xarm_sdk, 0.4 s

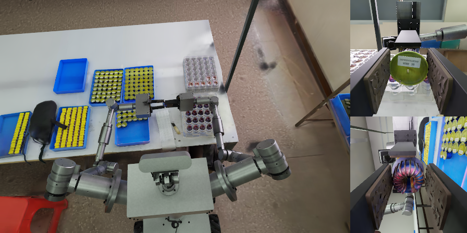R 502 -15 186, 0 100 -1, -1 -1 -100, 31. L 502 16 192, 0 -100 0, -100 0 0, 33. Camera -180 -25 1315, 46 -2 -89, -9 -100 -2
right.set_servo_cartesian([502.4, -15.0, 185.6, -90.3, 0.3, -0.1])
right.set_gripper_position(342)
left.set_servo_cartesian([502.0, 16.0, 191.5, -42.5, -89.7, 132.4])
left.set_gripper_position(363)

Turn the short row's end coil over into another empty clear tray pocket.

right.set_servo_cartesian([502.4, -14.9, 185.4, -90.3, 0.3, -0.1])
right.set_gripper_position(216)
left.set_servo_cartesian([501.2, 15.6, 188.8, 46.5, -89.9, 43.3])
left.set_gripper_position(303)
